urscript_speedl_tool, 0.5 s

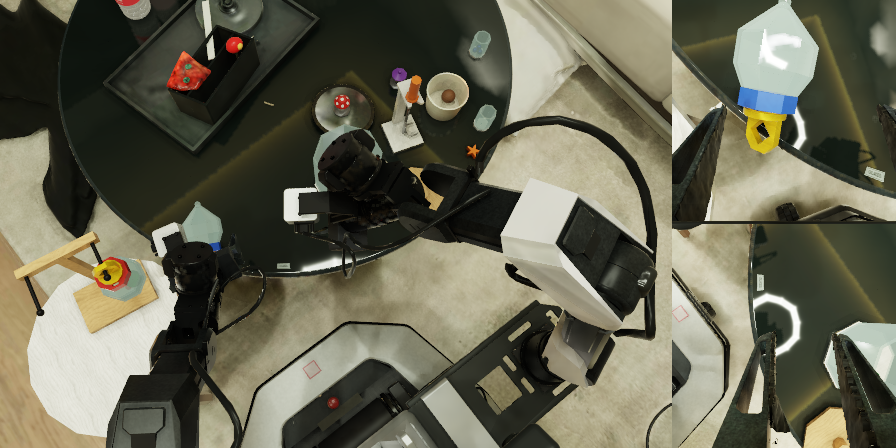R -24 777 239, -57 82 9, -2 -12 99, 30. L -215 899 225, -13 69 72, 92 -19 35, 90. Camera 992, 0 96 29, 100 0 0

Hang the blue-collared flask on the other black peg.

speedl(in_tool([0.000, 0.000, 0.000, 0.00, 0.00, 0.00]), a=5) # right
rq_move(180) # right
speedl(in_tool([0.022, -0.004, 0.037, 0.01, 0.07, 0.31]), a=5) # left
rq_move(27) # left
